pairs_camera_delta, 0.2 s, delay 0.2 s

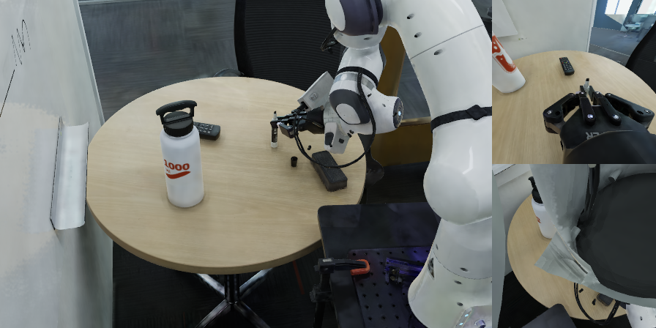R 83 -111 1508, -76 1 65, 53 -56 64, 16. Camera 1010, -1 -75 -67

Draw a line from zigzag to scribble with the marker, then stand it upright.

position x=-3 y=+11 z=+14 rotation rx=+0.0 ry=-0.1 rz=-0.1 grip=-16
